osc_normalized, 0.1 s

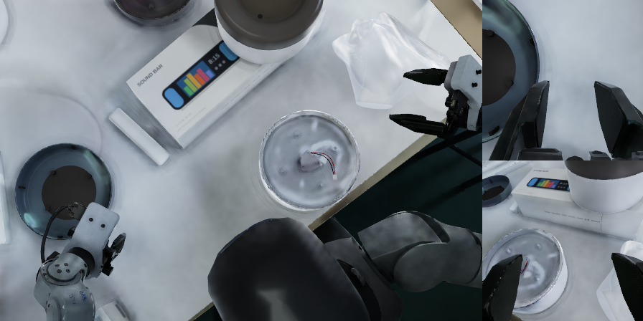R 148 -303 228, 72 54 -43, 51 -84 -19, 67. L 253 184 76, 23 -44 -87, -89 -46 -1, 36. Camera 109 17 987, 13 -9 -99, -57 -82 0

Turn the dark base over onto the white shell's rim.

[0.000, 0.000, 0.000, 0.000, 0.000, 0.000, -0.62, 0.089, 0.039, -0.005, 0.001, -0.010, 0.001, 0.15]
